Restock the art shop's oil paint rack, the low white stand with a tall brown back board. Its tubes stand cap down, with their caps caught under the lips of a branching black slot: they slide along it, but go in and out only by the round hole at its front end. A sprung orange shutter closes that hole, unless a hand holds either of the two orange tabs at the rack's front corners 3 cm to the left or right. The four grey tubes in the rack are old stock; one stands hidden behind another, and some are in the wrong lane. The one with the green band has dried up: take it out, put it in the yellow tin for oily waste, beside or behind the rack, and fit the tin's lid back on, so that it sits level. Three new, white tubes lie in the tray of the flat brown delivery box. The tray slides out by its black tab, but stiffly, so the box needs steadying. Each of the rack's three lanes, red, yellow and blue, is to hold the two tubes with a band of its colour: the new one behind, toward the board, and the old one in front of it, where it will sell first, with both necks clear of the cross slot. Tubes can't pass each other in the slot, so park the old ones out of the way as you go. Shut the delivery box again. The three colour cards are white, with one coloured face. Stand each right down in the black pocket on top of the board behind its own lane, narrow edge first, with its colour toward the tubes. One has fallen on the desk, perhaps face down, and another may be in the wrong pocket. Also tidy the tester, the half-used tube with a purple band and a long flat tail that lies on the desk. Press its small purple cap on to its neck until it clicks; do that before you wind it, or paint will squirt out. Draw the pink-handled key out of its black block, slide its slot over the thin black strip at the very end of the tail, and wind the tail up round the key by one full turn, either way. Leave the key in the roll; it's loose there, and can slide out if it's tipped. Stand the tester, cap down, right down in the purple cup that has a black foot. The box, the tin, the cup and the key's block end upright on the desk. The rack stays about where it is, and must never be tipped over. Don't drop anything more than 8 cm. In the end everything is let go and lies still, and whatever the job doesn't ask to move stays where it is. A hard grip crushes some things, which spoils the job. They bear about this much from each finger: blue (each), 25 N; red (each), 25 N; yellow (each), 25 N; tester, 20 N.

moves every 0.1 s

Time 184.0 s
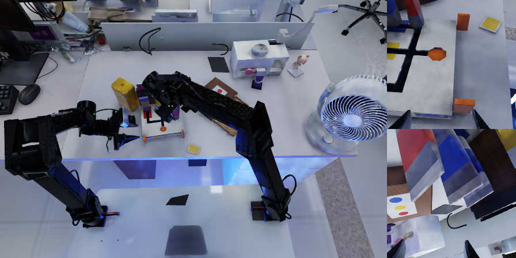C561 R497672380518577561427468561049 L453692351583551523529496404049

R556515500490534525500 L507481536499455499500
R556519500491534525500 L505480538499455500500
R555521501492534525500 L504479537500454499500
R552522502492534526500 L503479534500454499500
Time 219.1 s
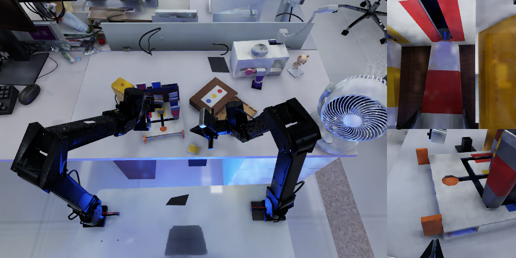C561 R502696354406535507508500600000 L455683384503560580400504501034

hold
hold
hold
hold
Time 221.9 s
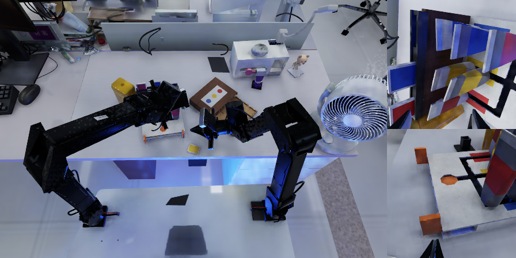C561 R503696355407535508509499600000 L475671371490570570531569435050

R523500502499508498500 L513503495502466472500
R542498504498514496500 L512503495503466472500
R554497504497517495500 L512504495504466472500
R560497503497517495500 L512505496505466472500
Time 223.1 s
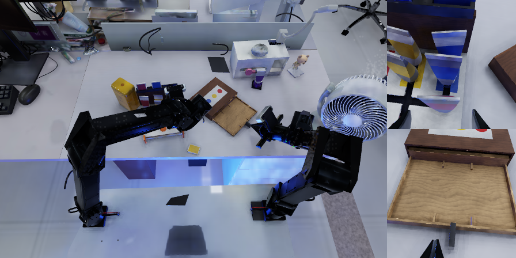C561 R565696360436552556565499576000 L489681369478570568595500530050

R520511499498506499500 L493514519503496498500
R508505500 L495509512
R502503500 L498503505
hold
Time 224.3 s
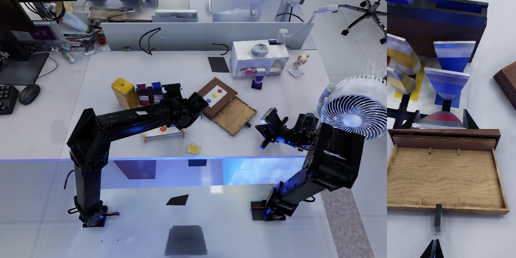C561 R568698361438553558568500573000 L488684373477569569595499532035

L499500500500499500492
L499500500500500500492
L491500499500503500492
L483500498500506500490
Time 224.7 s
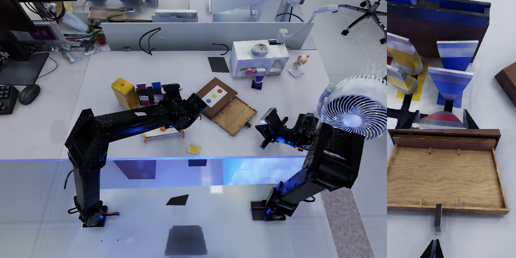C561 R568698361438553558568500573000 L486684373478568570595499531035

L479500498499508500490
L481500498499509499490
L482499497500509499490
L482499497500509499490
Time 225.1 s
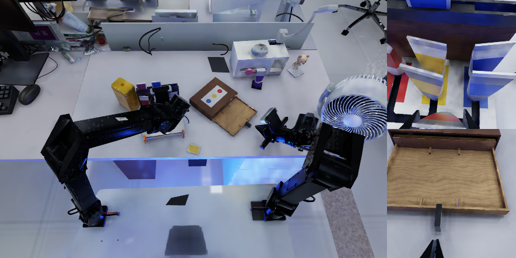C561 R568698361438553558568500573000 L477684371484568571597499523035

L482499498500509499490
L482499499499510499490
L483498498500510499490
L483498498500510499490
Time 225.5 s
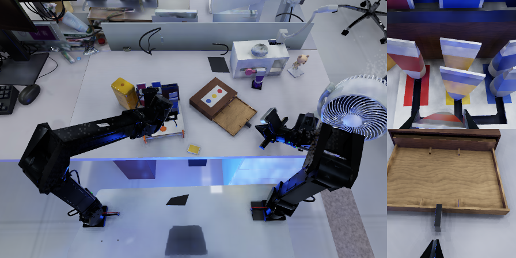C561 R568698361438553558568500573000 L468684369491569572599499513035

L484498498500510499490
L483497498500510499490
L483497498501510499490
L484497498501510499490
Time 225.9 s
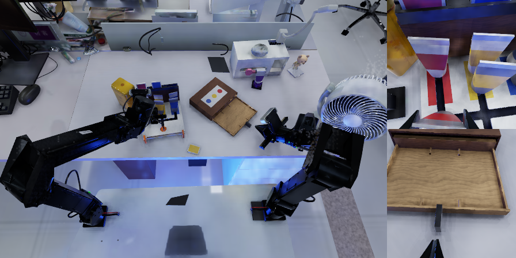C561 R568698361438553558568500573000 L460684367498569572600499503035

L493497500501507498490
L499497501501504499490
L499498508
L498498515
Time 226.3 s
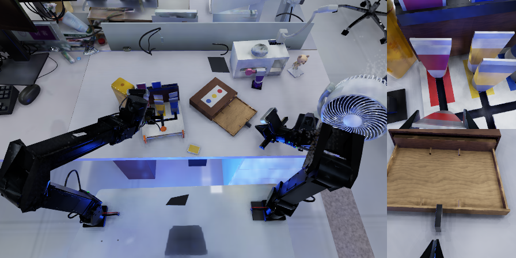C561 R568698361438553558568500573000 L459684368503570572600497498035

L499497513
L499496512
L499497513
L499497514
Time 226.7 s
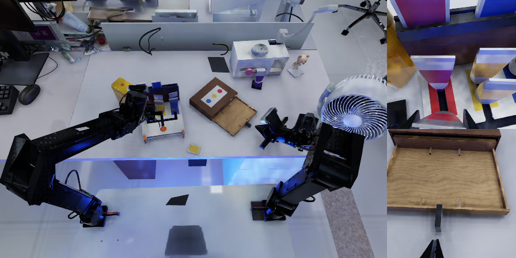C561 R568698361438553558568500573000 L458684372503570572600498499035

L500497510
L500496509
L500496510
L500497511
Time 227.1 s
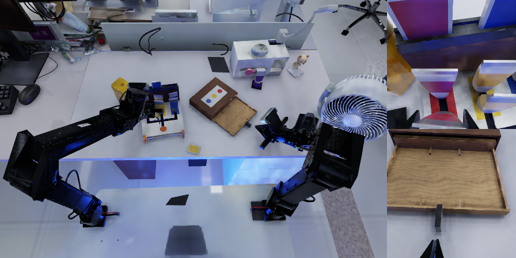C561 R568698361438553558568500573000 L458684375502570572600498499035

L500497511
L501496510
L501497506
L501497504
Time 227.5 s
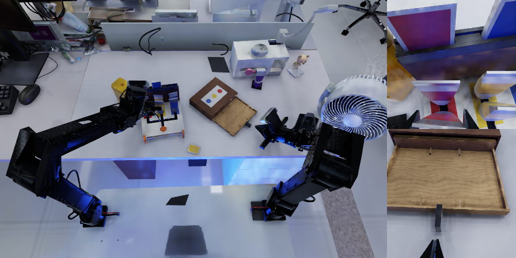C561 R568698361438553558568500573000 L457684377502570572600498499035

L502497503
L501497503
L501497503
L501497503
L502497502
L502498501
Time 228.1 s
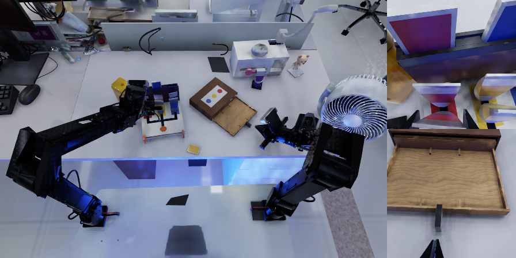C561 R568698361438553558568500573000 L457684377502569572600498498035

L502498501
L501499501
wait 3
R500500500500500500530 L501499500500500500516
R500500500500500500530 L501499500500500500516
R500500500500500500520 L501500500500500500511
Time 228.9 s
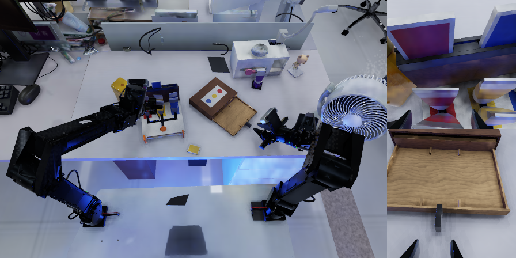C561 R568698361438553558568500573027 L458683378503568573600498498049

L500502499
hold
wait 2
L499491488
L498480477
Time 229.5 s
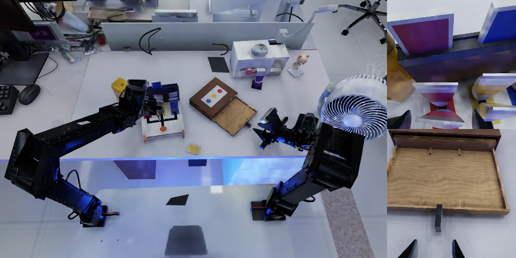C561 R568698361438553558568500573028 L458681376503569573600497498050

L498483482
L509487496499504501500
L521487504498508502500
L525484506500509501500
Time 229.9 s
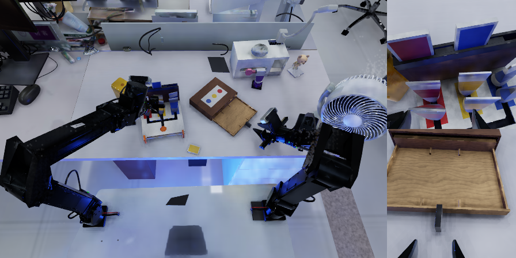C561 R568698361438553558568500573028 L463674375507568573600498492050

L527487508499510501500
L529488512499510501500
L531487514499510501500
L532488514499510501500
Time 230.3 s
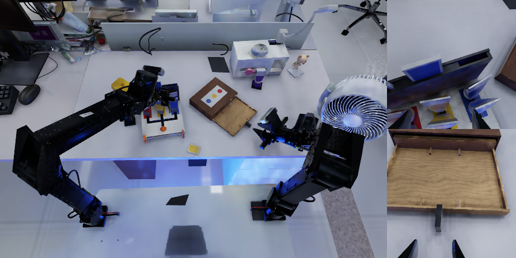C561 R568698361438553558568500573028 L474669381515568571598498481050

L533490514499510502500
L533491513499510502500
L533493514499511501500
L533495515499511501500
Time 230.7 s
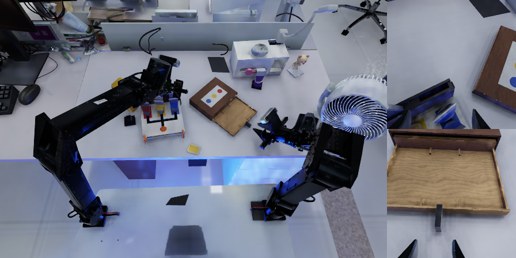C561 R568698361438553558568500573028 L486665388523569568595499469050

L533497514499510501500
L534501513499510501500
L534505514500510501500
L533507514500510501500
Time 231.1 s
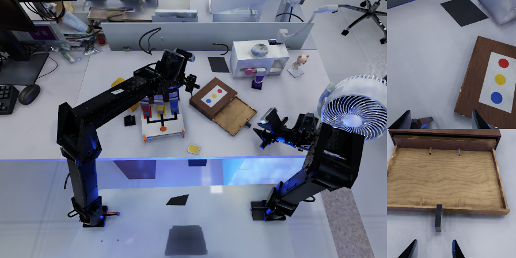C561 R568698361438553558568500573028 L499666395531569565591499458050

L531512513500510501500
L530515513500510501500
L529518513499510501500
L527521511500509501500
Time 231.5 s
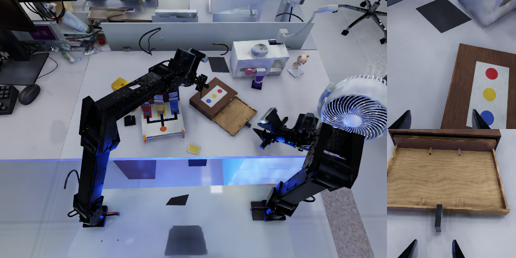C561 R568698361438553558568500573028 L510674401537570561585500448050

L524524509500509500500
L522523509500508500500
L515512507501506499500
L511509505501504499500
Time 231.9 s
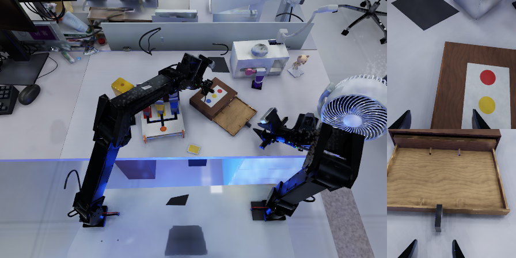C561 R568698361438553558568500573028 L516683404541572556581500442050

L510509505502504499500
L510511504501504499500
L508510503501503500500
L507505503501503499500
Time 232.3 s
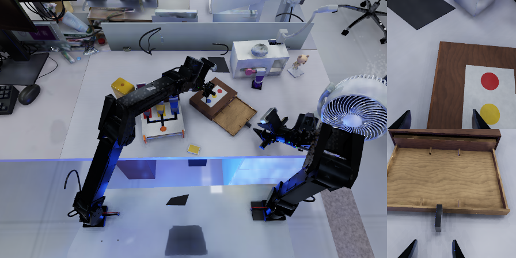C561 R568698361438553558568500573028 L518688405542571556579500439050

L507503502501503499500
L507502502
L506503502
L505503501501502499500
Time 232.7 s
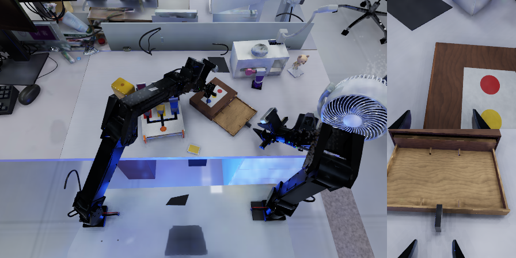C561 R568698361438553558568500573028 L520691406544571555578500438050

L505503501
L504500501
L503499500
L503497500
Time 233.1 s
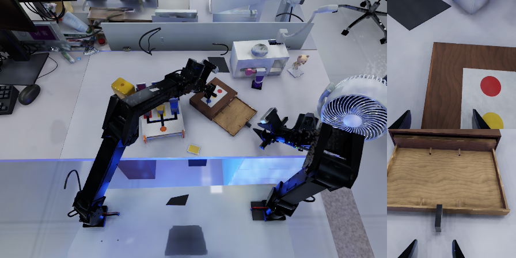C561 R568698361438553558568500573028 L520692407544571555578500437050

L502497500
L502497499
L502497499
L501498500
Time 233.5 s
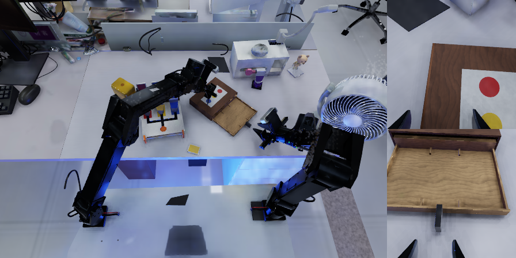C561 R568698361438553558568500573028 L521692407545571555578500437050

L501498500
L501498500
L500498500
hold
L500499500500501500492
L500499500500501500492
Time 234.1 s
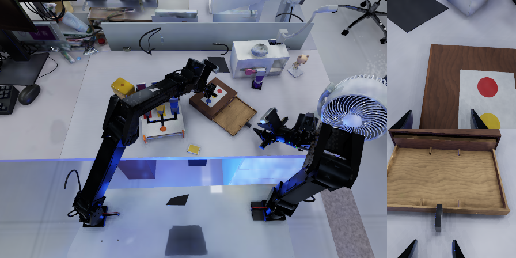C561 R568698361438553558568500573028 L521691407545570555577500436045

L500499500500500500484
L499500500500500500484
L499500500500500500484
L499500500500500500484
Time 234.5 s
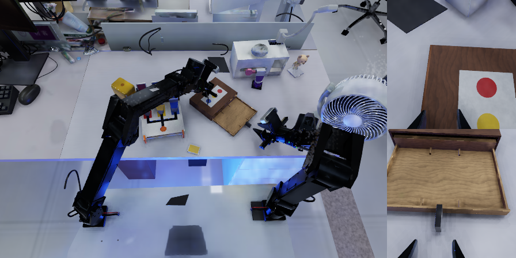C561 R568698361438553558568500573028 L521691406545570555577500436022

L499500500500500500485
L500500500500500500488
L500499500500500500491
L500499500500500500494
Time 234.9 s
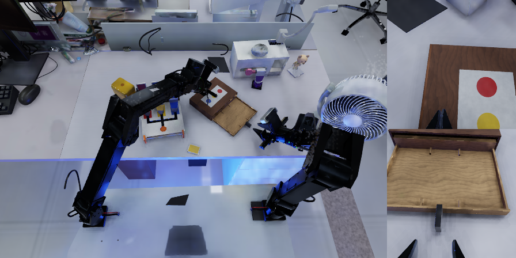C561 R568698361438553558568500573028 L521692406545570555577500436001

hold
hold
hold
R496504504 L500505500
R492507508 L501510499
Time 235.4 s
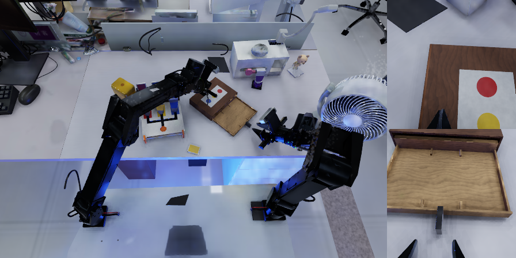C561 R567699361437553557567500574028 L521692406545570555577500436000

R493506508 L501510499
R496505508 L501509500
R497506508 L501509500
R497506507 L501511499
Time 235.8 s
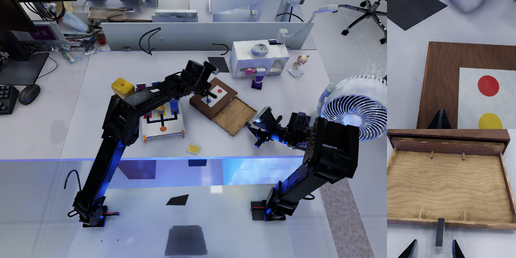C561 R564701364437552557567500574028 L521694406546570555577500436000

R499505505 L501511499
R499504505 L502510499
R498505505 L502510499
R498505506 L501512499
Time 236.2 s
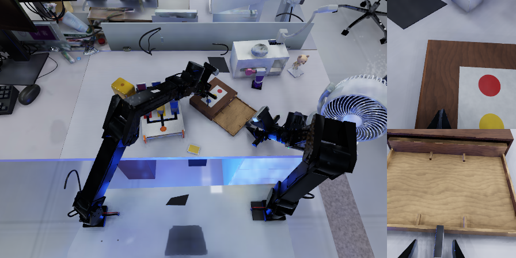C561 R563702365437553557567500574028 L521694406546570555577500436000

R499505506 L501512499
R500503504 L501510499
R502501503 L501508499
R502501502 L501507499
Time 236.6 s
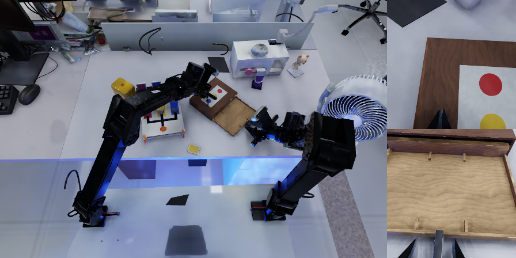C561 R562703366437553557567500574028 L521696406546570555577500436000

R502501502 L501507499
R502501502 L500506499
R503501501 L500504499
R502500501 L500504499
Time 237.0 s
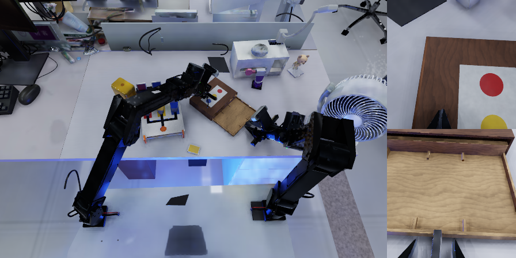C561 R562703366438553557568500574028 L521696407546570555577500436000

L500503499
L500503499
L500503498
L500503498
L500503499
L499502499
L500502499
L499502499
L499502499
L499502499
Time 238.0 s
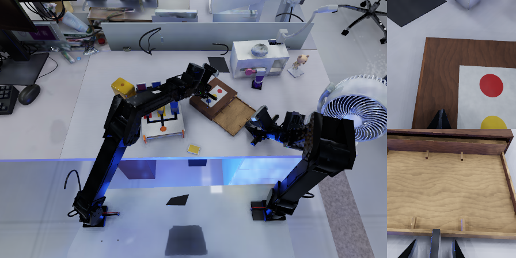C561 R562703366438553558568500573028 L522696407546569555577500436000

R500500500500500500471 L499502499
R500500500500500500471 L499502499
R500500500500500500485 L499502499
R500500500500500500495 L499502499
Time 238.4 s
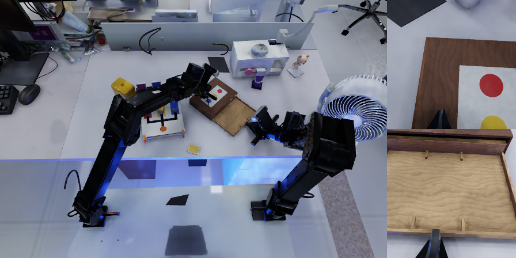C561 R562703366438553558568500573006 L522696407546569555577500436000

R500500500500500500495 L499502499
R500500500500500500495
R495500504
R491500508
R484500517
R478500522
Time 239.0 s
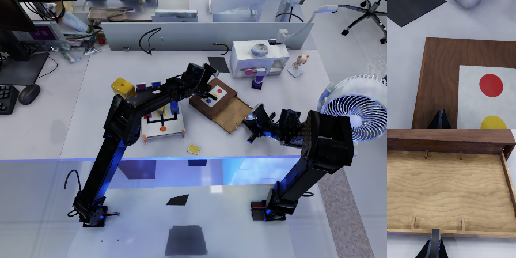C561 R558703370439554558568500573006 L522696407546569555577500436000

R475499525
R475499525
R476499524
R479499521
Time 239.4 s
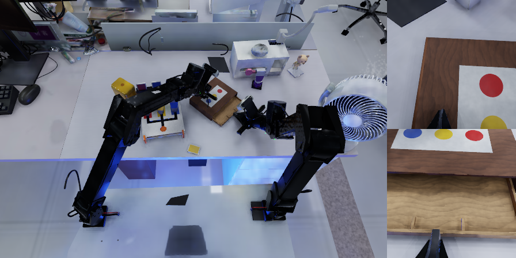C561 R549703378439554557568500573006 L522696407546569555577500436000

R484499516
R486499513
R488499512502500500495
R489499512
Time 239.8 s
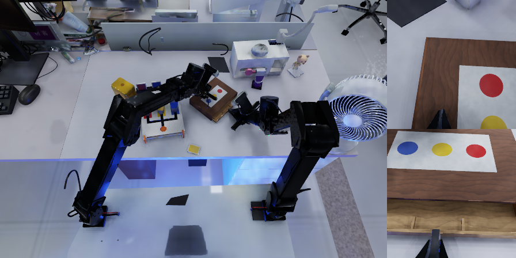C561 R545703382439554557568500573006 L522696407546569555577500436000

R490499510
R491499509
R494499506
R494499506
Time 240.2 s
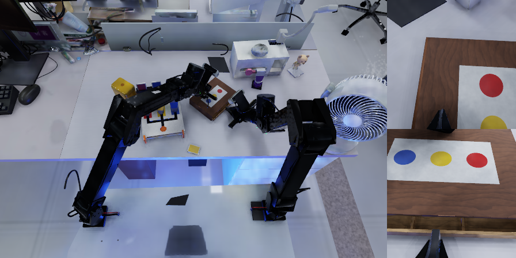C561 R542703385439554558568500573006 L522696407546569556577500436000

R493499507
R492499508
R494499506
R496499504
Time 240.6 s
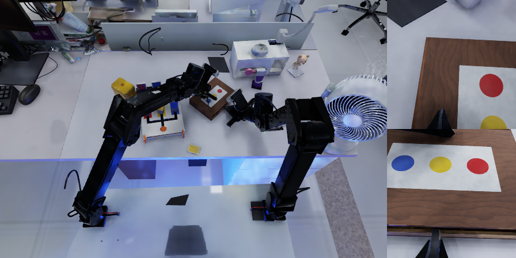C561 R541703386439554558568500573006 L521696407546569556577501436000

R496499504
R497499504
R497499503
R497499503
R497499503
R497499503
R497499503
R497499503
R498499503
R498499502 L502500499
R498499502 L502499499
R499499502 L502499499
R499499502 L502500499
R498499502
R499499502 L502499499
R499499501
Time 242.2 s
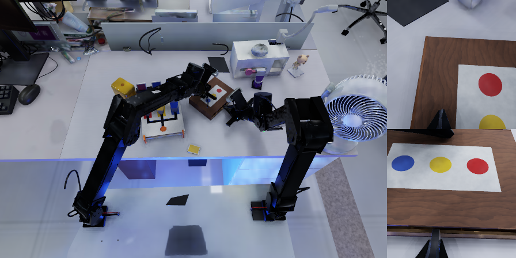C561 R540703387439554558568500573006 L521696407545570556577501436000

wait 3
R499499501501500500536 L501500499499501500540
R499499501501500500536 L501500499499501500540
R501500500500500500526 L501500500500500500536
R503502499499501500506 L500500501500500500517
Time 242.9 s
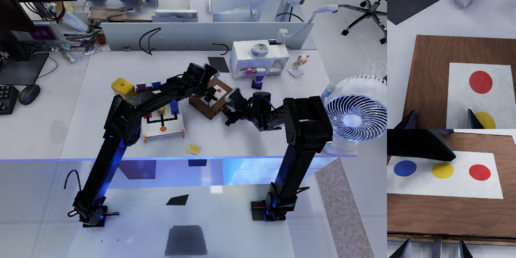C561 R539703387438553558568498573040 L522696405546571553576499435044

R502502499 L497500505501499500505
R502502499 L495500506
R501501499 L497500505
L497500504
R500501498 L495485503
L494471502501497500500
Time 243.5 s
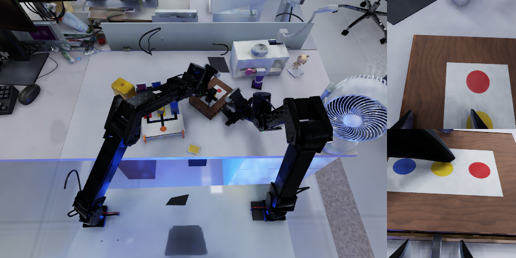C561 R539703387439553558568499573040 L522696404546572552575499434047

L494471502501497500500
L489461500503495499500
L486449500506493497500
L484439500508491496500
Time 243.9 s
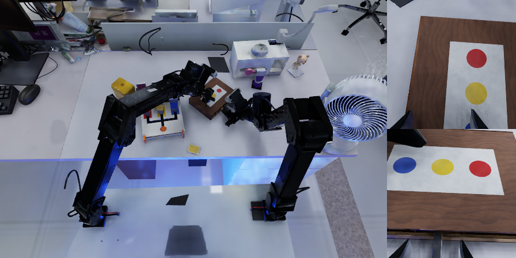C561 R540703387439554558568499573040 L517691400542576550578498437047

L491449505509493496500
L488455502508492497500
L481456497507490497500
L477448496508489496500
